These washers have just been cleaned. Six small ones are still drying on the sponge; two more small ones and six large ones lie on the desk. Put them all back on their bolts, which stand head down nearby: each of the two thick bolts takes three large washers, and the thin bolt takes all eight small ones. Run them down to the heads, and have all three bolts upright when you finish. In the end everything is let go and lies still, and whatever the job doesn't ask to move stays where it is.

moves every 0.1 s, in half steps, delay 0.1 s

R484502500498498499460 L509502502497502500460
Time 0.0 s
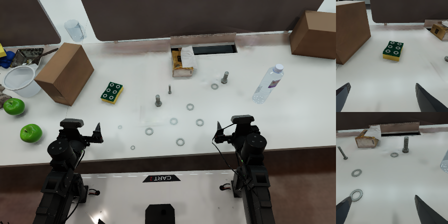C560 R558685345485534593599507514089 L418680343508529595600497492089

R469502500497496500460 L517504504494504500460
R449504499491486498475 L528508508487510502460
R438502500488478495494 L532506509481514504471
R458492504494484498500 L522500508487510502484
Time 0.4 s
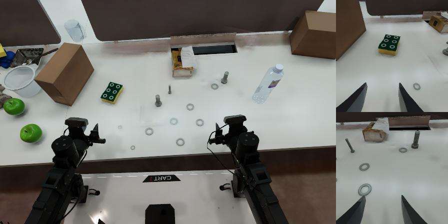C560 R548688344476543587597505525049 L422684343512540591599498487032

R455490504497488500500 L524504509490510502495
R439496504494484498500 L532512509486514504500
R432498503494482498500 L533514510485514503500
R431494504496484499500 L537516513485514506500
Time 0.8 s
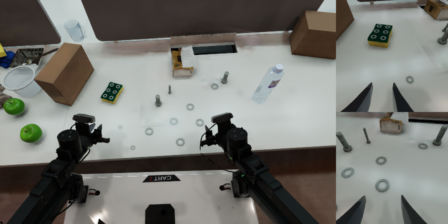C560 R539689344468548581594503535049 L426688344517549586598499481027

R428496505494484498500 L542522512485514506500
R428496505494484498500 L539522512485514506500
R428496505494482498500 L535522514485512506500
R426498503494482498500 L535524514485512506500
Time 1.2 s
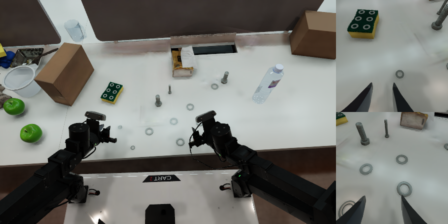C560 R526691343460556573588502547049 L434694345522561576596500472027

R426498503494482498500 L534526513485512506500
R425500502494482498500 L524522509489512504500
R422502502494480495500 L516520509492510504500
R423504501494480495500 L515520504492510504500
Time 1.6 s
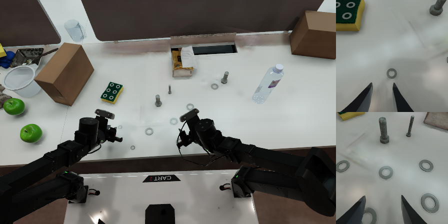C560 R510693343453563563581501559049 L438701346524571566594500465027

R423504498494480495500 L509508505496506502500
R422506497492478494500 L507498504
R424506496492478494500 L505494504
R431510494492480491500 L503496503
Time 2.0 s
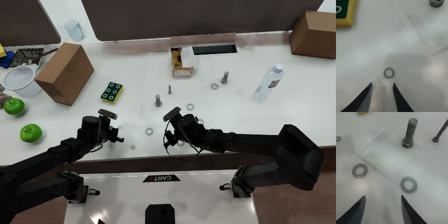C560 R497695343449567554573501568049 L439702347525573564593500464027

R441512495494482492500 L505496504
R451510496495484493500 L505496504
R461508496497488495500 L503496503
R467504496497490495500
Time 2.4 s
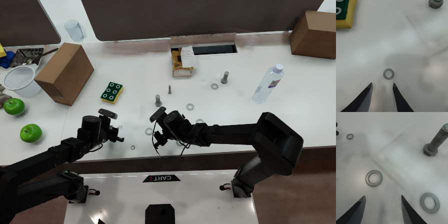C560 R487697343447572546566500575049 L439702347525572564593500463027

R480502496498494496500
R485506496497492497500
R487508497497492497500
R486508498497492497500
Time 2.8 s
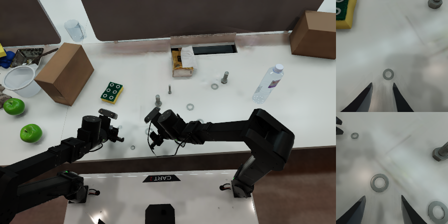C560 R483698343448574542562499578049 L439702347526572564593500463027

R486508498500494497500
R487508500500494497500
R486508498497494497500
R488502498
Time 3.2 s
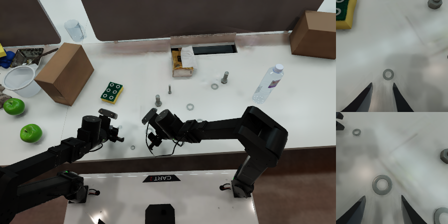C560 R481701343448575540560499580049 L439702347526572564593500463027

R495500496
R497498497
R497498497
R497498497
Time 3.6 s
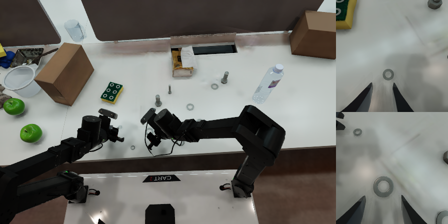C560 R480701342448576538559500581049 L439702347526572564593500463027

R497498497
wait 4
R489508507 L509508508
R483516511 L516516516
R481516513502498501500 L517516520
R485506511 L511508515
R489506509 L504508511
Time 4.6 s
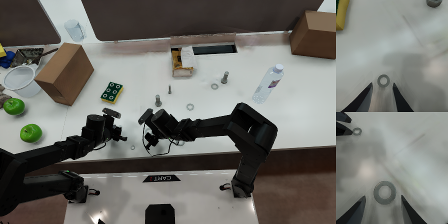C560 R477704344448577538558499582049 L442704349527573564592500461027

R492510509 L501512508
R494510508 L499510507
R495508506 L497512503
R496510505 L497516500
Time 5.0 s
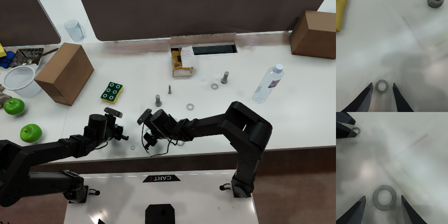C560 R476706344447576538558499582049 L443706351527572564592500462027

R499508504 L496512499
R504506501 L494510495
R507508498 L494512492
R507506498 L494512492
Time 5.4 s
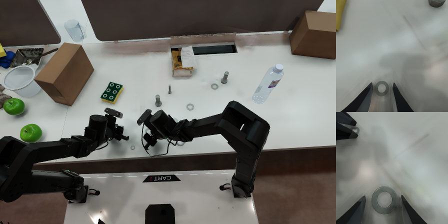C560 R476707345447576538558499582049 L443707351527571565592500462027

R503502500 L494510492
R504504501 L494510492
R504504501 L494512492
R504502501 L494512492
R503502500 L494510492
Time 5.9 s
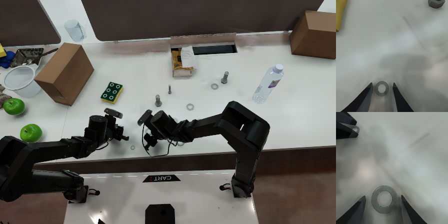C560 R476707345447575538558500582049 L443707351527571565592500462027

R503502500 L495510490
R503502500 L495510490
R503502500 L496510492
R503502500 L496510492
R503502500 L495510493
L495508493
L497508495
L495508493
L496508492
L496508492
L497508495
R503502500500500497460 L497508495497500503472
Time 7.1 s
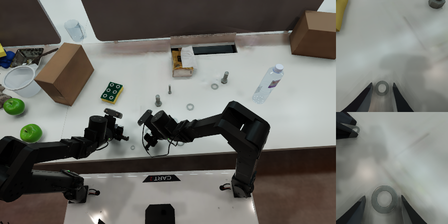C560 R476707345446575538557500582049 L443707351527570566593500462027

R501502498500500497460 L497508495497500503472
R503502500501502498465 L501508493496502502482
R502502501501502498465 L501508493496502502482
R502502501500502500465 L501508493496502502482
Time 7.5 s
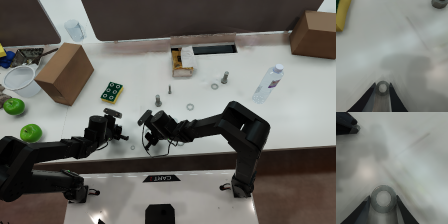C560 R476707344446575538557499582036 L442707351525570566593501464018

R500494503 L501496496
R496486505 L504486498
R507480511500502500490 L513476506
R514472517502504501490 L521466518501504498490
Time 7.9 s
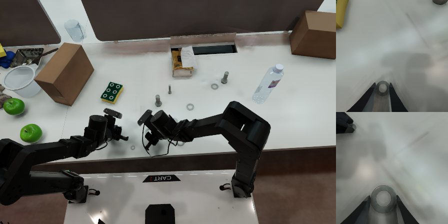C560 R477707344448577538558499582036 L442707350524573563593501463018

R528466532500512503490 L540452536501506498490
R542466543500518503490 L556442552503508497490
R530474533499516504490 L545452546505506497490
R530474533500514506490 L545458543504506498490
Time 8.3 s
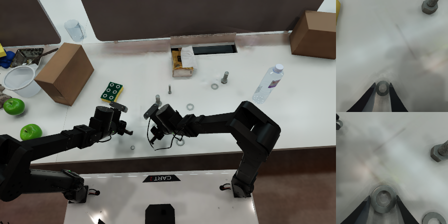C560 R485704350454579541565498576036 L448702354526577559591501459018

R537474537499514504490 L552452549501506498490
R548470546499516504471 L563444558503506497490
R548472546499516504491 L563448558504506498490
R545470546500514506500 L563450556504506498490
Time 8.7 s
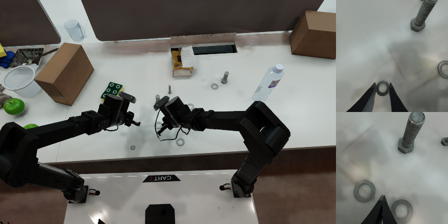C560 R496701357461580546574497567000 L457697361526580555590501456018

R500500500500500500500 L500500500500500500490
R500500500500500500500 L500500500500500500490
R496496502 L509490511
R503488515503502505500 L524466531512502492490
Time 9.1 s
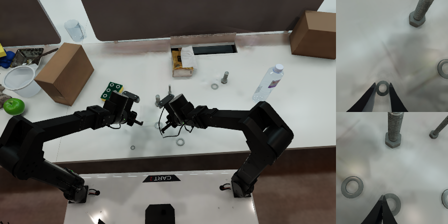C560 R501702360466582546577496564000 L459698362524584549589502455018

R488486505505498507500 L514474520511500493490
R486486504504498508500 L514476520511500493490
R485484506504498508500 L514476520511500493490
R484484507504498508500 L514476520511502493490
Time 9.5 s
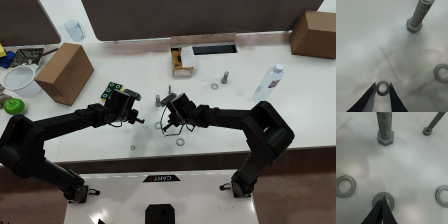C560 R502702360467582546577496563000 L459697362524583550589501455018

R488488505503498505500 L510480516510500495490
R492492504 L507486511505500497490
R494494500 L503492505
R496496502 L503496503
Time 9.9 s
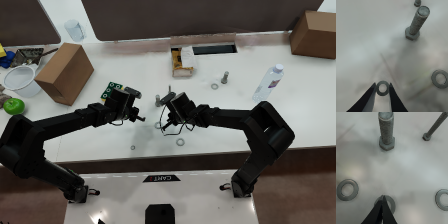C560 R500701360465581547577497564000 L461695364526581553589501455018

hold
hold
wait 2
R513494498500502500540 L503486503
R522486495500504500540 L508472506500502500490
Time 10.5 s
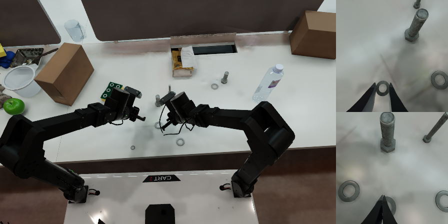C560 R500700361464580547577497564005 L461694365526581553589501455018

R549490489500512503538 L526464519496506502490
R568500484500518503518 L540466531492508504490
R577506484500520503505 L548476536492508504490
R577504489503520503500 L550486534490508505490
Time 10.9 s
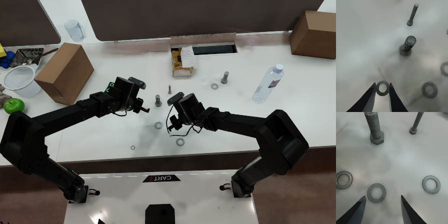C560 R511698358466579551582499557049 L468686372528581552588501452018

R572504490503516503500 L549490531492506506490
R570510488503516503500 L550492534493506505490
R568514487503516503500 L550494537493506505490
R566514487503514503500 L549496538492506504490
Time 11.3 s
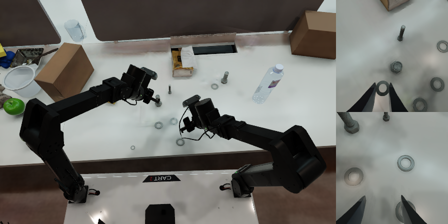C560 R523699356470577556588499548049 L478683379529582549586501449018

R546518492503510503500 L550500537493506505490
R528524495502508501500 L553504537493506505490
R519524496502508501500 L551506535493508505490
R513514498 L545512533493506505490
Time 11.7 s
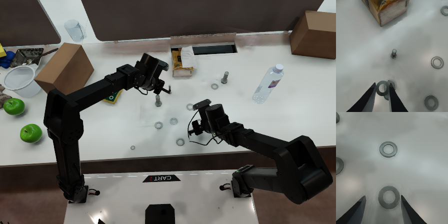C560 R531702354473576559591499542049 L488681388529584547584501446018

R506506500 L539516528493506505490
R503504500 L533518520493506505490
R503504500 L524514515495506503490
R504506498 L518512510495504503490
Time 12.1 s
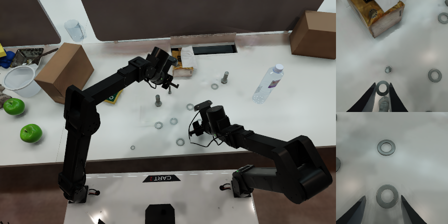C560 R532703354473575560591500541049 L496683394529585544583501444018

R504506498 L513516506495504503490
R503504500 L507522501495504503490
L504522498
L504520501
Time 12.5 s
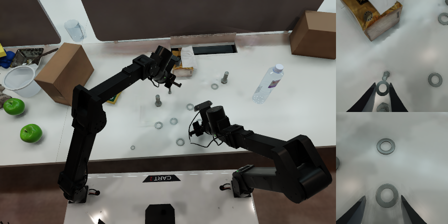C560 R532704354474576560592500540049 L499685396529586542582501442018

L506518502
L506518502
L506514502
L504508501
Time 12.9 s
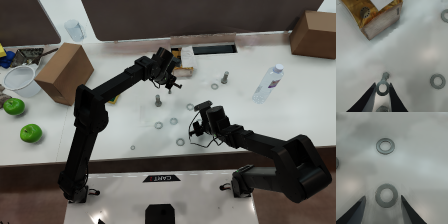C560 R532704354474576560592500540049 L499688397528587541582501442018

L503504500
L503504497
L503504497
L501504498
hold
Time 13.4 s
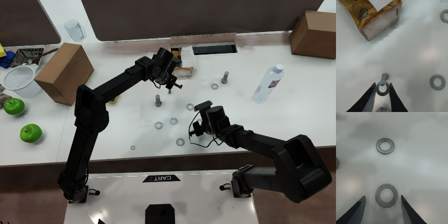C560 R532704354474576560592500540049 L500688397529586541581501442018

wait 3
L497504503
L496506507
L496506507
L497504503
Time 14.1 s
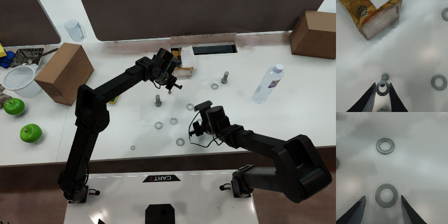C560 R532704354474576560592500540049 L499690397528587540581501442018

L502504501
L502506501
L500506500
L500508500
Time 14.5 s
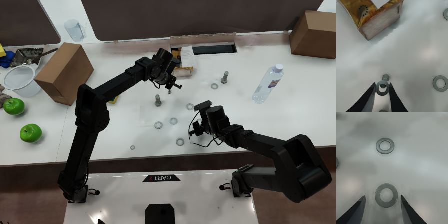C560 R532704354474576560592500540049 L499690398529587541581501442018

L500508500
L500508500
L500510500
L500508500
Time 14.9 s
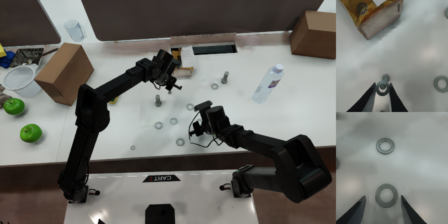C560 R532704354474576560592500540049 L499691398529587541581501442018

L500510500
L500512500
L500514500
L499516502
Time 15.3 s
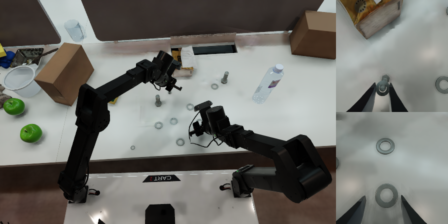C560 R532704354474576560592500540049 L499693398529587541581501442018

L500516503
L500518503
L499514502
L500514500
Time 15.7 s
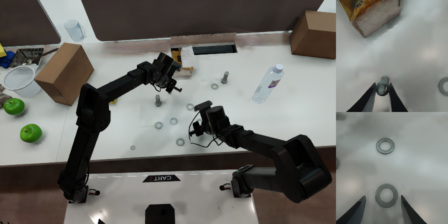C560 R532704354474576560592500540049 L499695398529587541581501442018

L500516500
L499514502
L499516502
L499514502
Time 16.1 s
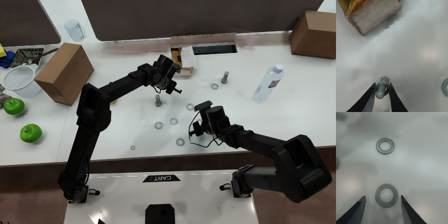C560 R532704354474576560592500540049 L499698398529587541581501442018

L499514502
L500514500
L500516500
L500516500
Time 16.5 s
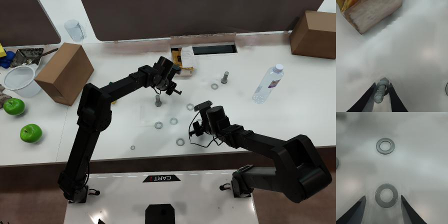C560 R532704354474576560592500540049 L499700398529587541581501442018

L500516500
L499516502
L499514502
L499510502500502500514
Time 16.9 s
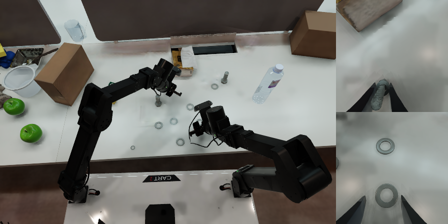C560 R532704354474576560592500540049 L500703398529587541581501442018

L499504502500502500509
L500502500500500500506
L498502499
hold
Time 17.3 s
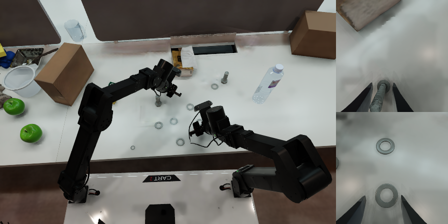C560 R532704354474576560592500540049 L500704398529587540581501441027

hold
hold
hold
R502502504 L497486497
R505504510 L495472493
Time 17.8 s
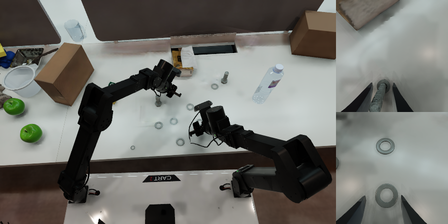C560 R532704354474576560592500540049 L499704398529587540581501441027

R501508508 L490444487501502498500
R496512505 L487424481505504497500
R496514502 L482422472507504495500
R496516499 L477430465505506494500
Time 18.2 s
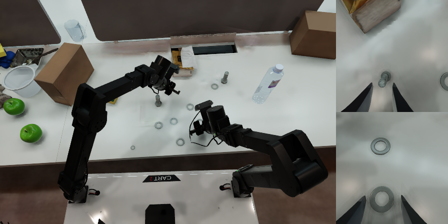C560 R533706356475576560592499539049 L497694395530586542580501440027

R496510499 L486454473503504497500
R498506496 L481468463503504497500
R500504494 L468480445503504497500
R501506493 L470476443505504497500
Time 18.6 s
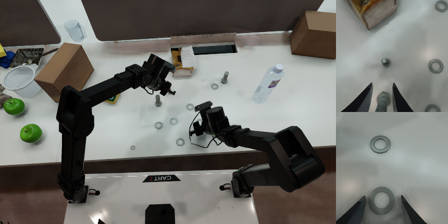C560 R533707356475575561592499539049 L493687388532585542579500439027

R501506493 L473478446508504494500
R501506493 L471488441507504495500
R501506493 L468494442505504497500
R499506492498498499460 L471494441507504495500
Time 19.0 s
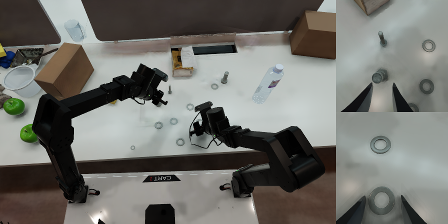C560 R533707356475575561592500539049 L486685376535583544578500437027

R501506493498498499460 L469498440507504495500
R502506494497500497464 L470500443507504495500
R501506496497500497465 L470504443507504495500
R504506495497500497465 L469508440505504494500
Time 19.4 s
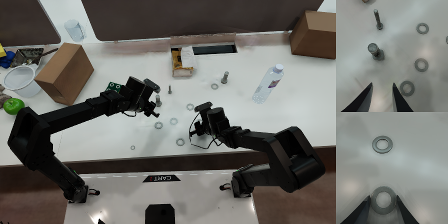C560 R533707355474575561592500540036 L479685364538581546577500436027

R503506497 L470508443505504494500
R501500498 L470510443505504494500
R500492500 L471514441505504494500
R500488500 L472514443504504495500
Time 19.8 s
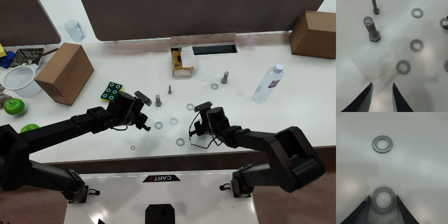C560 R533707355474576560592500540036 L471688350541578547575500434027

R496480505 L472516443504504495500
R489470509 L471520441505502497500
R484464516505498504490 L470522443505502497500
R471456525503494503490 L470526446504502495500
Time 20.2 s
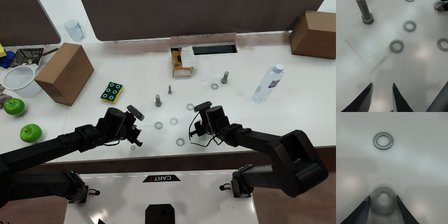C560 R533706354476578557591499541036 L466692339544576548573500432027

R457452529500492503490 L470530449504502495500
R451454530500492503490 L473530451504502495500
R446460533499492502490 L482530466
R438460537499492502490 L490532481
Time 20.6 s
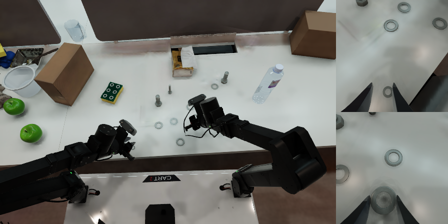C560 R526699358474580554589499545036 L460698329547574548572500430027

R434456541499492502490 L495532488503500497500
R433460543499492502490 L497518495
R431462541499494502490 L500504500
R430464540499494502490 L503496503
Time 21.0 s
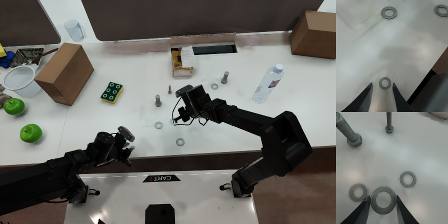C560 R513694365472583548585499552036 L459703326548573549572500430027

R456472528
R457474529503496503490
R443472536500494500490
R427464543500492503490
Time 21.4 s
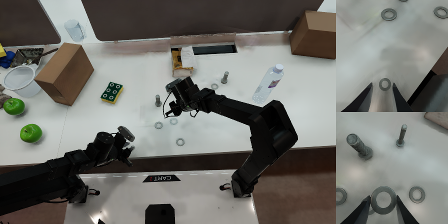C560 R505691369472585545584499555036 L459703326548573549572500430027

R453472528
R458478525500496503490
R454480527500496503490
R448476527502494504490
